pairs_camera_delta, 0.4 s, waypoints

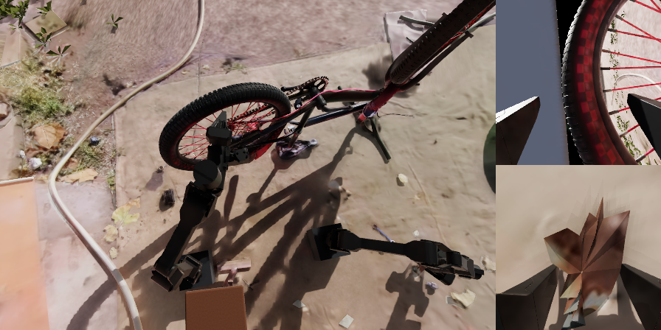R 813 470 1122, 0 35 94, 75 62 -23, 57. L -69 -120 674, 13 -95 29, -10 28 96, 86. Camera 1237, 0 -35 -94

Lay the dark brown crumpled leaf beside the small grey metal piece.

R: position x=+0 y=+2 z=+7 grip=-2 | L: position x=+0 y=+0 z=+0 rotation rx=-0.1 ry=+0.0 rz=+0.0 grip=-1
